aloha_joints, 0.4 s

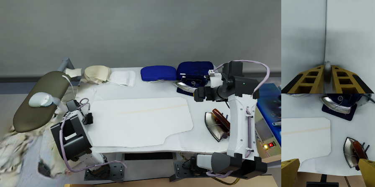R joints -12 78 97 -84 -6 -11, 277 -282 301, 44 1 -90, 2 -100 -1, 94. L joints 29 95 46 -22 10 22, 300 378 16, 36 2 -93, 10 -99 2, 9. Camera -100 45 887, 56 -1 -83, -2 -100 -1
[0.507, 1.660, 0.806, -0.384, 0.169, 0.376, 0.09, -0.211, 1.359, 1.694, -1.465, -0.097, -0.199, 1.00]

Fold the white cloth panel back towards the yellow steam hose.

[0.514, 1.619, 0.868, -0.513, 0.154, 0.390, 0.00, -0.211, 1.359, 1.694, -1.465, -0.097, -0.199, 1.00]
